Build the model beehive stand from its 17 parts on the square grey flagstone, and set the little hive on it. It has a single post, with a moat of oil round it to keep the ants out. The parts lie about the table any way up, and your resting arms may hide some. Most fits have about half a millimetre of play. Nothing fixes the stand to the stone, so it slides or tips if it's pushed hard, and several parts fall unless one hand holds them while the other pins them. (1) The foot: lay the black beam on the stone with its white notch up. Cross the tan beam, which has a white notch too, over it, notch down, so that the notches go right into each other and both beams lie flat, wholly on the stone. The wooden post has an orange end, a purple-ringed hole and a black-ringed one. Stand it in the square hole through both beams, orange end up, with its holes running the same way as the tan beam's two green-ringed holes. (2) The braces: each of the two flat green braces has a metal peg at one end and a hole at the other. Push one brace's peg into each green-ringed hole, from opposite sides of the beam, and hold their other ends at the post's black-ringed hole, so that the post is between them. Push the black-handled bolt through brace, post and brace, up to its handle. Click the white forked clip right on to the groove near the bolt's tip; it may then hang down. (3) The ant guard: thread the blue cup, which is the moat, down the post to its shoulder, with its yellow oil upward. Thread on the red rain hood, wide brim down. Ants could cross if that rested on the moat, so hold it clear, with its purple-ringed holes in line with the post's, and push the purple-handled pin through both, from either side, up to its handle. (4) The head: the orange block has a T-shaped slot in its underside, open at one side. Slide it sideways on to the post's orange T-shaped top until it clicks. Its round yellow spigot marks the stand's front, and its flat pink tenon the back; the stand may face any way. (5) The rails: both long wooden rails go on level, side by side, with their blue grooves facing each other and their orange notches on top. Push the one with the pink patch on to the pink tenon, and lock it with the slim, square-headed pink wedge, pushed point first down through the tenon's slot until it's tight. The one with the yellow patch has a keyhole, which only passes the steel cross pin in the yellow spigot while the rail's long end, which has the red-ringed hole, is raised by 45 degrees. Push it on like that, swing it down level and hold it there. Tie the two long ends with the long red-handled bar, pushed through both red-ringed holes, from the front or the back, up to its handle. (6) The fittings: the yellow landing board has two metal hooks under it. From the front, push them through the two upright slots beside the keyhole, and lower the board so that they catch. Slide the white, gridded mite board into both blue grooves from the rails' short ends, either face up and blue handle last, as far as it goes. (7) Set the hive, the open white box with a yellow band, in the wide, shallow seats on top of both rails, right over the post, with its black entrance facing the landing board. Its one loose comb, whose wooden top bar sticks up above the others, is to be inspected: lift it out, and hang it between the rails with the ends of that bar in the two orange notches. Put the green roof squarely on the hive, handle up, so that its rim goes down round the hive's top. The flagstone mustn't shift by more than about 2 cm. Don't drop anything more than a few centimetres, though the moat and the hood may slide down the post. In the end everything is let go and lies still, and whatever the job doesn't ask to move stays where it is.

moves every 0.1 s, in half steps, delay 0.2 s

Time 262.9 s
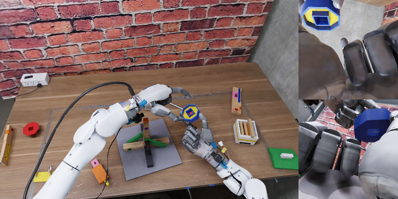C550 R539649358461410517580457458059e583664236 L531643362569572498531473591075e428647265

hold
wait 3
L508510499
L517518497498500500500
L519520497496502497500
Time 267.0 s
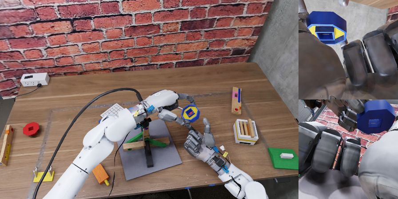C550 R542655357461409517580458458073e585664236 L537650361570572497531474591060e432649265

R504512499
R502508500
hold
hold
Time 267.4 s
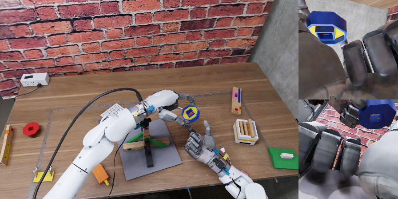C550 R543657356461410517580458458073e585663236 L537650361570572497531474591060e432649265

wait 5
L471492501498504512490
L443486501498508522490
L438478510502506523490
L438484508502508523490
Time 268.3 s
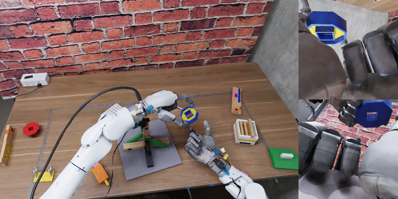C550 R543658357461410518580457458073e586663236 L534650360566575493535477591060e430647266

L433492503500512524490
L438494508500508522490
L436498510500508522490
L433502503500510524490
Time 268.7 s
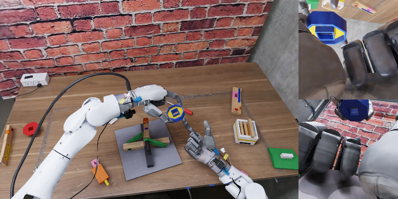C550 R543658357461410518580457458073e586663236 L521648361553584490544484588060e423640270

L438504508500508522490
L442508507500508522490
L442514505498508522490
L444514505499506520490
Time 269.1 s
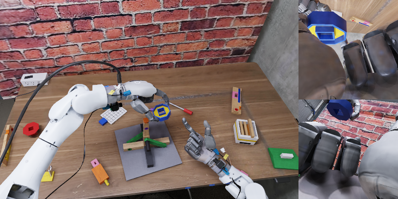C550 R543658357461410518580457458073e586663236 L509648361538591487551491585060e418633274

L465508504500504512490
L475510502500504510490
L478514500498504510490
L476516500498504510490
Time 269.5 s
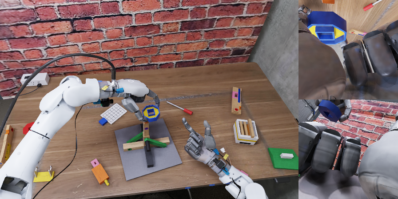C550 R543658357461410518580457458073e586663236 L500650362528595485555497583060e416628276

L480514501499504508490
L486510500
L494510501
L498516500
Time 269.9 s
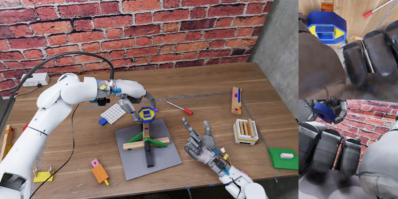C550 R543658357461410518580457458073e586663236 L496652362522596484558500582060e416626277

L498520500
L500520498
L500516498
L502508498
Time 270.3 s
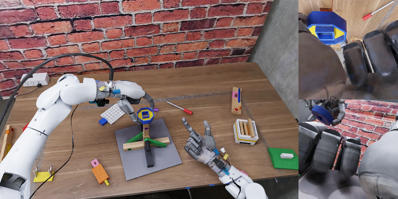C550 R543658357461410518580457458073e586663236 L495654362521596484558500582060e416626277

L502504498
L504504499
L502504498
L502504498
L502504498
L502504498
L502504498
L502504498
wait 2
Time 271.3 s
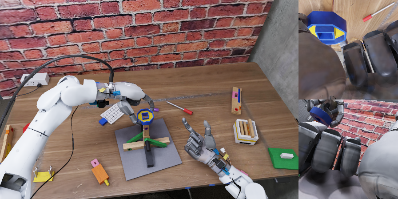C550 R543658357461410518580457458073e586663236 L495656362521596484558501582060e416627277

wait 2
L502500500502500502490
L504500501
L504502499
L502508498
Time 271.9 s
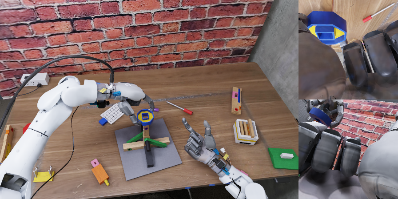C550 R543658357461410518580457458073e586663236 L495656362521597484558501582060e416627277

L500510498
L500510498
L500508500
L500508500
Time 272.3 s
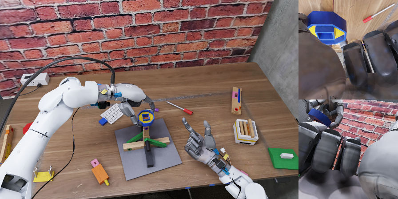C550 R543658357461410518580457458073e586663236 L496658362520597485558501582060e416627277

L500510500
L500514500
L500512498
L500510498
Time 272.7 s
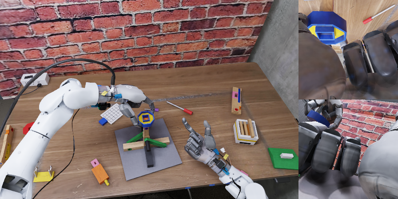C550 R543658357461410518580457458073e586663236 L496659362520597485558501582060e416628277

L500508500
L498510500
L500512500
L500514500
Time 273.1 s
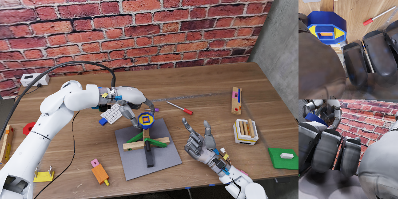C550 R543658357461410518580457458073e586663236 L496661362520597485558501582060e417628276

L500510500
L500512500
L500514500
L500514498
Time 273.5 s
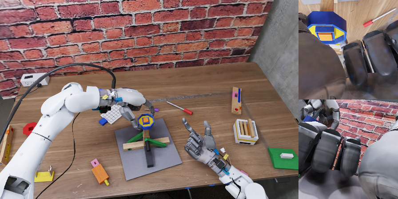C550 R543658357461410518580457458073e586663236 L496664362520597485558501582060e417629276

L500514498
L500514500
L500514500
L500514500
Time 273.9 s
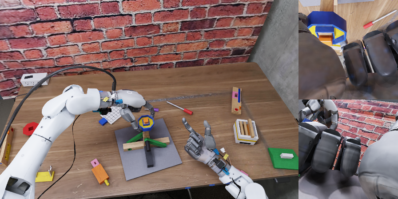C550 R543658357461410518580457458073e586663236 L496666362520597485558501582060e417630276

L500514500
L500514498
L500514498
L500514500
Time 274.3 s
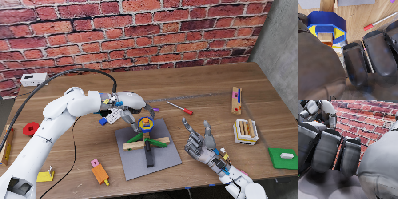C550 R543658357461410518580457458073e586663236 L496669362520597485558501582060e418630276

L498514500
L498514500
L500514500
L500514500
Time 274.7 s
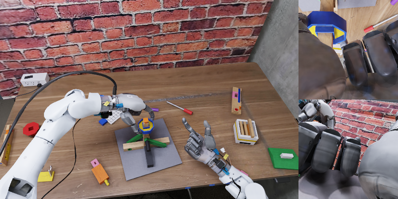C550 R543658357461410518580457458073e586663236 L496672362520597485558501582060e418631276

L500514498
L500516498
L500514500
L500514500
